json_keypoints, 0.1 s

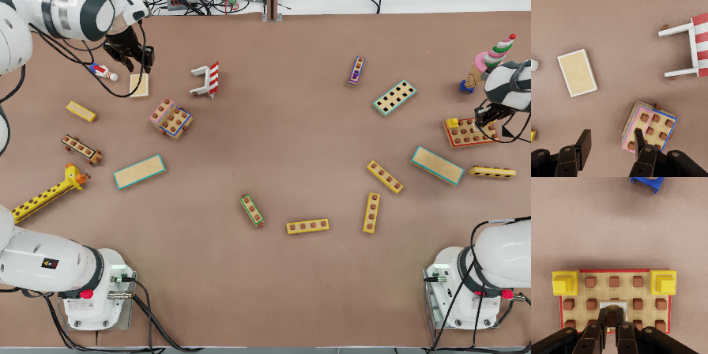R 457 -666 70, 0 1 -100, 14 -99 -1, 13. L 580 417 201, -1 0 -100, -18 -98 0, 50. Camera -89 23 1038, 35 1 -94, 0 -100 -1
{"right": {"points": [458.0, -667.2, 189.6, 455.1, -649.4, 69.8, 459.8, -682.0, 69.4]}, "left": {"points": [581.1, 417.1, 321.2, 574.0, 382.4, 201.3, 586.7, 451.2, 201.1]}}

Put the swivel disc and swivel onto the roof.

{"right": {"points": [456.7, -667.0, 185.9, 456.7, -656.3, 65.9, 459.5, -676.1, 65.9]}, "left": {"points": [581.1, 417.1, 321.2, 574.0, 382.6, 201.3, 586.7, 451.1, 201.1]}}
